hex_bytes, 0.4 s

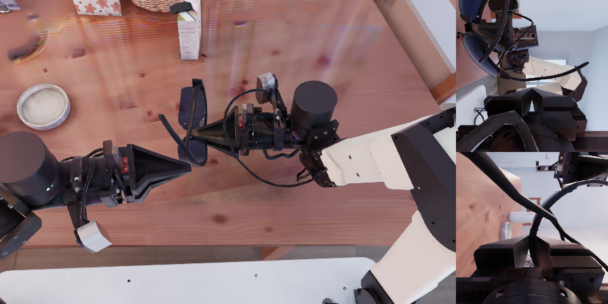R -1 562 265, -100 9 -3, -9 -100 0, 8. L -21 477 178, 99 1 16, 1 -100 0, 0. Camera 725, 8 92 39, 100 -8 0

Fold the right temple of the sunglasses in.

7FB8018018027F8802FFFA1F7D388B7F9803806FFF
